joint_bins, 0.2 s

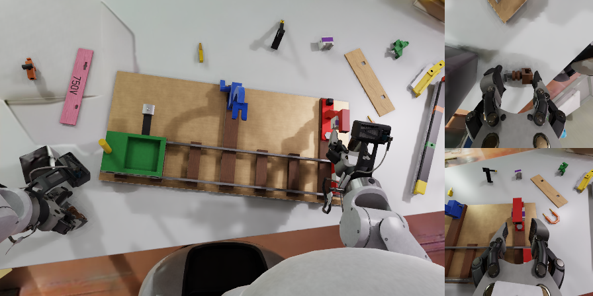R joints -110 -71 67 -123 -83 36 26, 366 -195 112, 87 -9 -48, -13 -99 -3, 45. L joints 118 -31 -97 -99 41 -43 -48, 212 410 22, 5 -32 -94, -70 -69 20, 58. Camera 155 195 868, 23 -14 -96, -3 -99 14

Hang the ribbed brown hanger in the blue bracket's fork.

128 128 128 128 128 128 128 98 130 129 127 127 125 129 127 37
